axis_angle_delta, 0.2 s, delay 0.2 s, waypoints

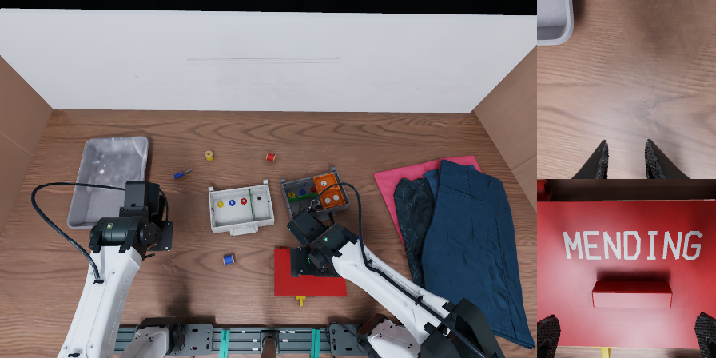R 173 -106 82, -1 4 -100, 0 -100 -4, 79. L 232 296 172, 24 23 -94, 6 -97 -23, 21. Camera 41 18 876, 45 -1 -89, 0 -100 1

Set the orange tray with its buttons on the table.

right position: 5.0 -2.0 3.0; rotation: 0.35 -0.86 0.36 1.5; gripper: 8.0
left position: 0.1 0.0 -0.1; rotation: -0.59 -0.70 0.40 0.5
